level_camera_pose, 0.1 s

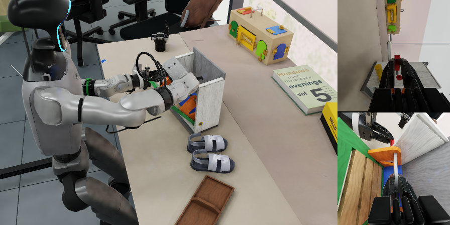R 46 630 833, -8 64 77, 80 -42 43, 6. L -14 676 967, 91 3 41, 2 -100 1, 11. Camera 767, 0 67 75, 100 0 0
R512658458492564577580458543006 L496669492591503541502400501011

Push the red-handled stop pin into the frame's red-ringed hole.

R512658458492564577580458543000 L496668491592501540501400501000
